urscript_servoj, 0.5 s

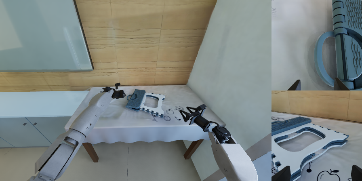R joints 5 -20 -10 115 -21 -25 26, 599 -283 148, 90 43 -6, 43 -90 0, 65. L joints 46 27 -34 -66 63 50 -2, 852 173 87, 64 -45 -63, -28 -89 35, 35. Torso joints -448. Base. Camera 151 60 606, 83 -1 -55, -1 -100 0
servoj([0.0895, -0.3497, -0.1778, 2.0053, -0.3601, -0.4306, 0.4595]) # right
rq_move(70) # right
servoj([0.8095, 0.4659, -0.5858, -1.1555, 1.1031, 0.8798, -0.0299]) # left
rq_move(155) # left
set_torso([-0.448])
set_base([0.000, 0.000, 0.0000])

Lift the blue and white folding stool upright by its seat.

rq_move(68) # right
servoj([0.8342, 0.4402, -0.6308, -1.0550, 1.0677, 0.8233, 0.0221]) # left
rq_move(154) # left
